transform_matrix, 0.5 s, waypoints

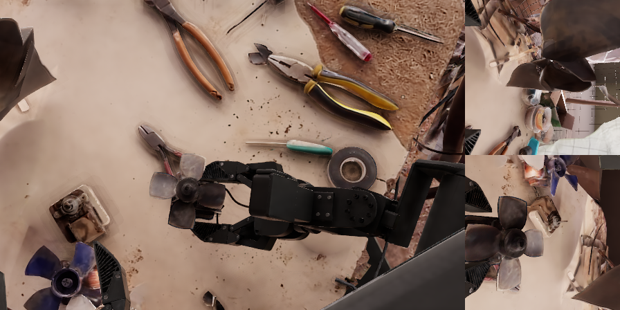R 261 55 63, 42 70 -58, 86 -52 0, 57. L 267 230 178, 95 -13 -27, -14 -99 -3, 108. Camera 169 47 811, 17 -7 -98, -39 -92 0
right matrix: 0.303 0.857 0.417 0.261 0.498 -0.515 0.698 0.055 0.813 -0.004 -0.583 0.063; gripper: 0.057
left matrix: 0.265 -0.143 0.954 0.267 -0.064 -0.989 -0.131 0.230 0.962 -0.026 -0.271 0.178; gripper: 0.108

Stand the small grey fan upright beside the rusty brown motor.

right matrix: 0.360 0.778 0.515 0.375 0.442 -0.628 0.641 0.142 0.822 -0.003 -0.570 0.069; gripper: 0.036
